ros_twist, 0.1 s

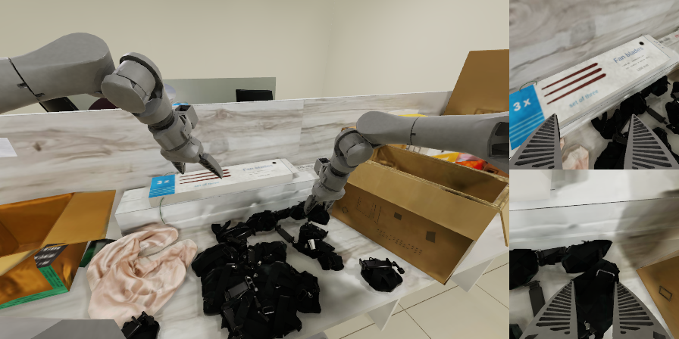R 397 -201 80, 36 8 -93, 22 -98 0, 66. L 328 200 280, 54 -12 -83, -21 -98 0, 119. Base. Camera -242 24 586, 89 1 -46, 1 -100 0

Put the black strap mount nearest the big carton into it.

right_twist: {linear: {x: -0.072, y: 0.021, z: 0.105}, angular: {x: -0.01, y: 0.08, z: 0.00}}
right_gripper: {position: 0.025}
left_twist: {linear: {x: 0.000, y: 0.000, z: 0.000}, angular: {x: 0.00, y: 0.00, z: 0.00}}
left_gripper: {position: 0.119}
cmd_vel: {linear: {x: 0.000, y: 0.000}, angular: {z: 0.00}}
